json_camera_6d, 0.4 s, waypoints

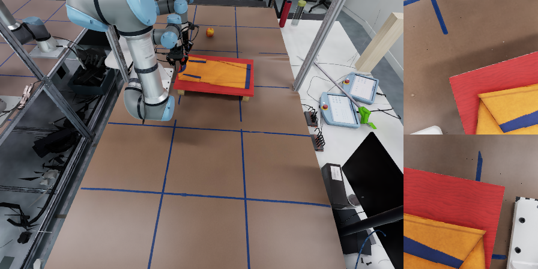R -150 -427 1325, -1 58 82, -100 4 -4, 33. L -121 -557 1415, 0 58 81, 92 32 -23, 33. Camera 979, 0 -57 -82
{"right": {"position": [-0.150, -0.427, 1.325], "rotation": [0.052, 0.817, -0.575, -0.999, 0.037, -0.038], "gripper": 0.033}, "left": {"position": [-0.121, -0.557, 1.415], "rotation": [0.391, -0.747, 0.537, 0.920, 0.318, -0.228], "gripper": 0.033}}

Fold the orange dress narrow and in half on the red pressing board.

{"right": {"position": [-0.151, -0.407, 1.354], "rotation": [0.113, 0.813, -0.572, -0.994, 0.087, -0.073], "gripper": 0.033}, "left": {"position": [-0.119, -0.536, 1.445], "rotation": [0.460, -0.723, 0.516, 0.888, 0.375, -0.267], "gripper": 0.034}}
